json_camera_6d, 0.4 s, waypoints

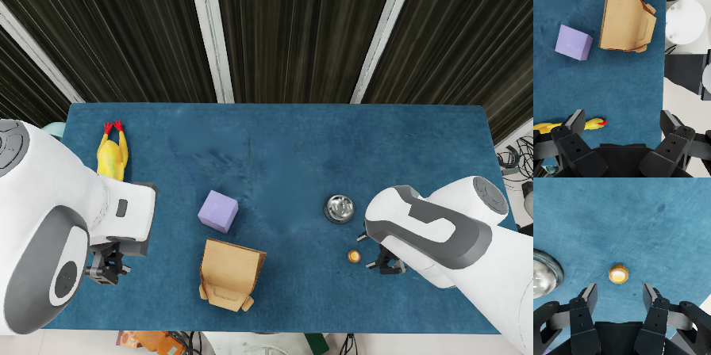R 233 169 820, -33 44 84, 24 90 -37, 52. L -225 103 587, 0 38 92, -6 92 -38, 85. Camera 890, 0 -38 -92
{"right": {"position": [0.233, 0.169, 0.820], "rotation": [0.913, -0.073, 0.402, 0.236, 0.897, -0.373], "gripper": 0.052}, "left": {"position": [-0.225, 0.103, 0.587], "rotation": [0.998, 0.055, -0.022, -0.059, 0.923, -0.381], "gripper": 0.085}}

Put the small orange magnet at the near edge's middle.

{"right": {"position": [0.226, 0.180, 0.852], "rotation": [0.909, -0.089, 0.407, 0.253, 0.894, -0.370], "gripper": 0.052}, "left": {"position": [-0.225, 0.103, 0.587], "rotation": [0.998, 0.055, -0.022, -0.059, 0.923, -0.381], "gripper": 0.085}}
